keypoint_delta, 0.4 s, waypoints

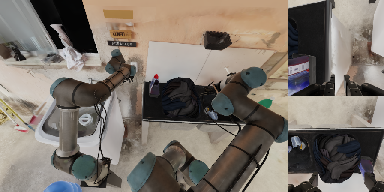R 387 560 465, -1 88 47, -100 -3 5, 88. L -108 825 843, 31 95 1, -95 31 2, 20. Camera 1078, 1 78 62, 100 -2 0

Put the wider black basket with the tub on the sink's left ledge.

L360450419496501502504499502
